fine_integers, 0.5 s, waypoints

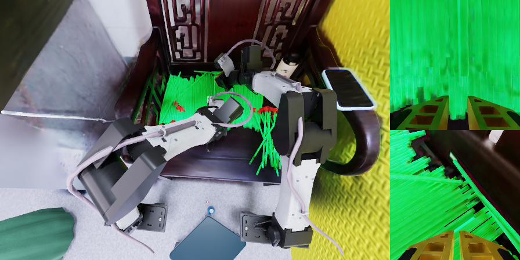R 570 -29 46, 45 65 -61, 83 -55 2, 3. L 357 -15 23, 47 1 -88, -1 -100 -2, 15. Camera 95 9 613, 36 7 -93, 9 -100 -4
57021,-2873,4580,-22074,-11997,-10934,292,35678,-1510,2338,-30338,210,-7554,1471

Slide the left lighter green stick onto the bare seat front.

56072,-3137,2580,-22453,-11866,-10247,262,37012,-2207,2736,-30323,205,-7709,1484
